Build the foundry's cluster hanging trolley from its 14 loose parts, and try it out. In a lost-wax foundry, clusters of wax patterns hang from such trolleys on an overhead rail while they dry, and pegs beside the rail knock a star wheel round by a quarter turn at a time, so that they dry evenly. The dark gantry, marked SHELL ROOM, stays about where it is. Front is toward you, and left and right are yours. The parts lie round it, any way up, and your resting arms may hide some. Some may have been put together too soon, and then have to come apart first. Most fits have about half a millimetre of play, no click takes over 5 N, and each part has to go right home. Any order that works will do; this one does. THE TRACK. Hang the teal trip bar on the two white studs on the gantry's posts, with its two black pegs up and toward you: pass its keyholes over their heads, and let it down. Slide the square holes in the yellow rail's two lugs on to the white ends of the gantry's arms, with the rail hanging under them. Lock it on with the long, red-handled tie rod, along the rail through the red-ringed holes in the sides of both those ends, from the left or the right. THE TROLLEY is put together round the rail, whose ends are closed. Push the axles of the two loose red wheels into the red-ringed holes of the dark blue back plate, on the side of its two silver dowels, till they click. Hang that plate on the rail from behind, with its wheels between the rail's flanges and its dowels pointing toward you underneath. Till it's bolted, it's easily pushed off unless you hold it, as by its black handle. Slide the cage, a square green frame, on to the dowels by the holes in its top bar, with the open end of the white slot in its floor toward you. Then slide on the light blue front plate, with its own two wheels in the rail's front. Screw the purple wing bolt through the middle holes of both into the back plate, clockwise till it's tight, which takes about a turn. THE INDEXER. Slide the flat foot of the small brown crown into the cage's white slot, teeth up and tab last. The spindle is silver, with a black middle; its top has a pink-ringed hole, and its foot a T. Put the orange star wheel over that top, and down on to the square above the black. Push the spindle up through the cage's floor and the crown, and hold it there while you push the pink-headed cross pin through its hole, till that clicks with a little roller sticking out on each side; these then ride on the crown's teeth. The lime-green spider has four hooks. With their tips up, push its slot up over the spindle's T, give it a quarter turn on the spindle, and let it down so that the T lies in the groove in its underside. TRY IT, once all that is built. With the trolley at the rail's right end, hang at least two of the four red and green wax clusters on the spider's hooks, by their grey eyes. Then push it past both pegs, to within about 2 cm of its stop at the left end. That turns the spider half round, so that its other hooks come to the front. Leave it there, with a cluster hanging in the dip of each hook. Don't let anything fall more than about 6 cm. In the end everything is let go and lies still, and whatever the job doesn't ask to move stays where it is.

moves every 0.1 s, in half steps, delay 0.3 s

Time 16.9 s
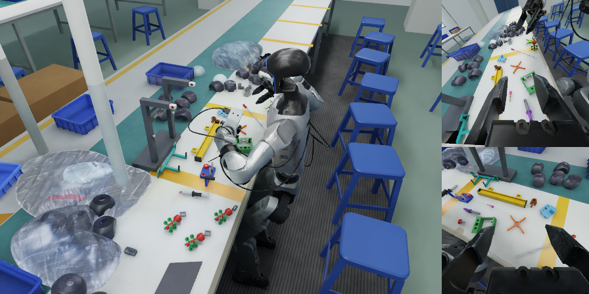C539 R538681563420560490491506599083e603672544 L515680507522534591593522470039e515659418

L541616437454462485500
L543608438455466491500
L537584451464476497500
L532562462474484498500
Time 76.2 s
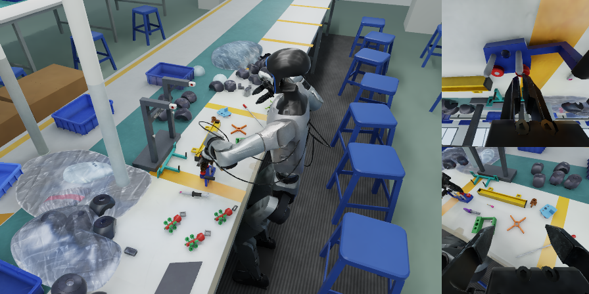C539 R538681563420560490491506599083e603672544 L480717479468594512467501406004e504654432

L526520488497506490500
L518518488497506492500
L510514489497504493500
L511514494495504495500
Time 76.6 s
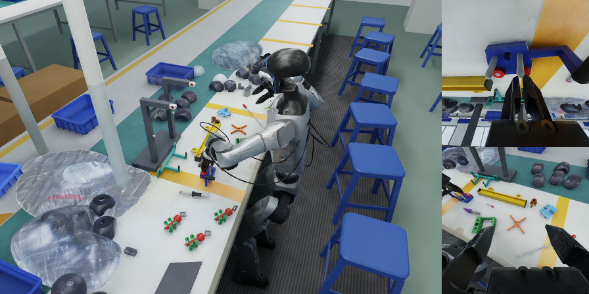C539 R538681563420560490491506599083e603672544 L482718479469594513467502405004e504655432

L512514498495504495500
L514514498495504495500
L514514498497504495500
L514514498499502494500
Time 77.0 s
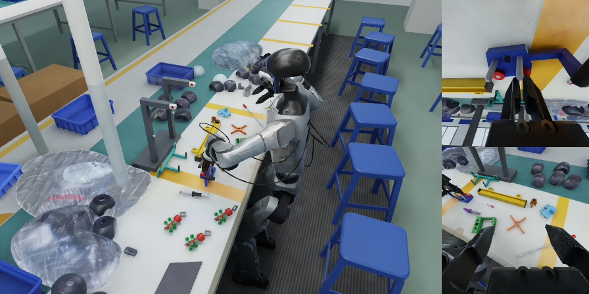C539 R538681563420560490491506599083e603672544 L482718478470594514466503406004e505655431

L514514498499502494500
L514514498497502493500
L514514498497502493500
L512514498499502494500
L514514498499502494500
L514514498499502494500
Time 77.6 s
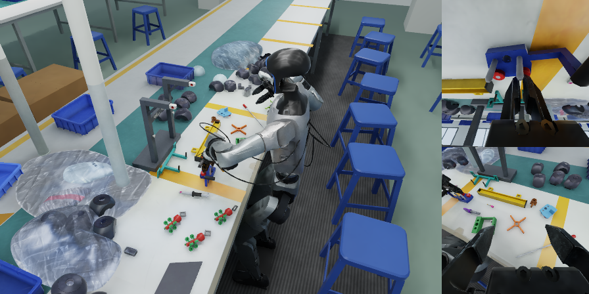C539 R538681563420560490491506599083e603672544 L482718478470595513466502406004e504655432

L514514498499502494500
L514514498499502494500
L514502498499502496500
L512492498
L510478499
L504464503
L506450525513500494521
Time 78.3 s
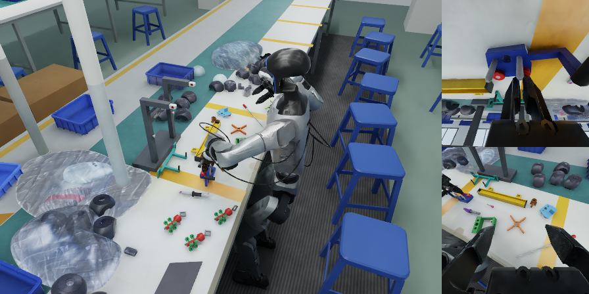C539 R538681563420560490491506599083e603672544 L483718478471595513466502406004e504654432

L514444546524498489521
L528460575537494479513
L537476594546492472500
L538484602553488467500
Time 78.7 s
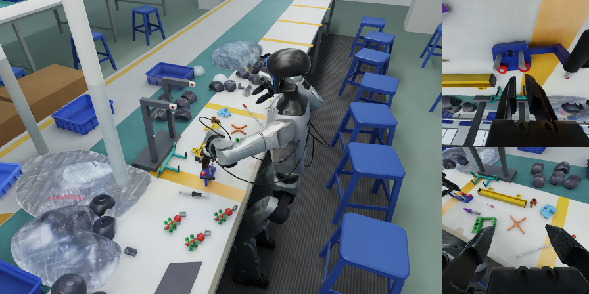C539 R538681563420560490491506599083e603672544 L483711481474595517467507406023e504652432

L534480602555484466500
L529470605560478464500e500546514
L527462609564474463500e504554515
L515448605566470461500
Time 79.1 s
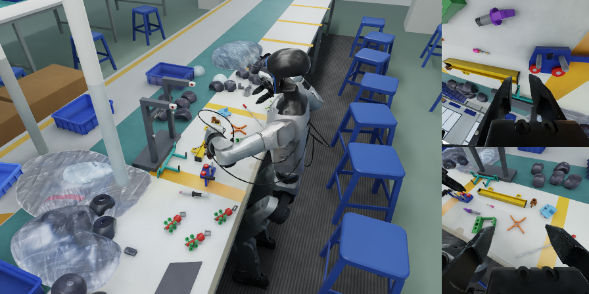C539 R538681563420560490491506599083e603672544 L490709495487592538474534410025e504654433

L504438598566468463500
L494438584564464463500
L487438575562462462500
L473436561560458462500
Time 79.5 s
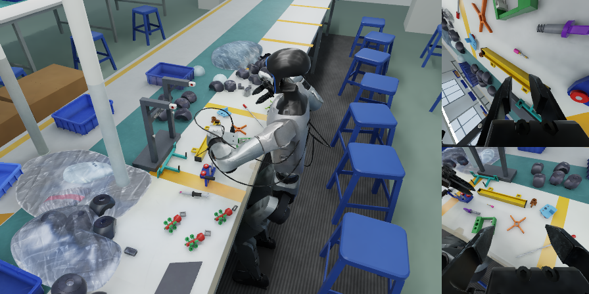C539 R538681563420560490491506599083e603672544 L495705512499574567499567426025e504663436

L467436550558456462500
L455440532556452462500e525552508
L448444521554452463500e529554510
L441448506552448465500
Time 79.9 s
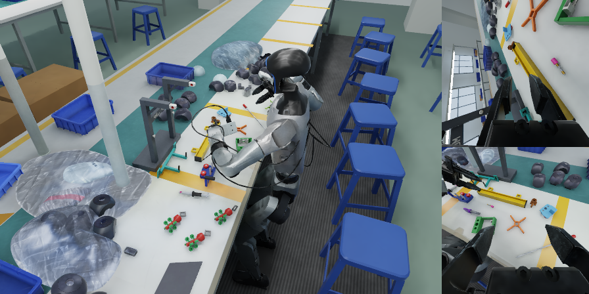C539 R538681563420560490491506599083e603672544 L493697524494547588531585457025e507671438

L434452495549446467500
L432466480546446464500
L436472470546446464500
L436484456542444464500
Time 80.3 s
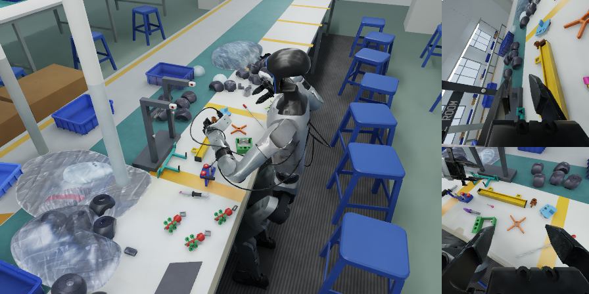C539 R538681563420560490491506599083e603672544 L484690527474523594558581496025e512680439

L437494446540442461500
L440504437538442461500
L446514429536442461500
L453526418532442462500
